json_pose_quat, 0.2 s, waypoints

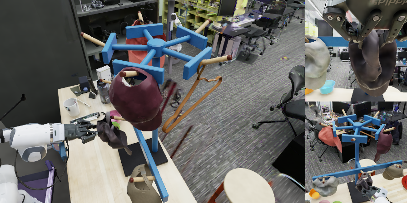R 488 57 337, 91 16 -39, 17 -99 0, 41. Camera 552 -579 1039, 23 71 -67, 95 -31 0
{"arm": {"position": [0.488, 0.057, 0.337], "rotation": [0.047, -0.829, -0.073, -0.552], "gripper": 0.041}}

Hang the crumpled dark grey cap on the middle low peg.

{"arm": {"position": [0.541, 0.061, 0.313], "rotation": [0.048, -0.834, -0.070, -0.544], "gripper": 0.002}}
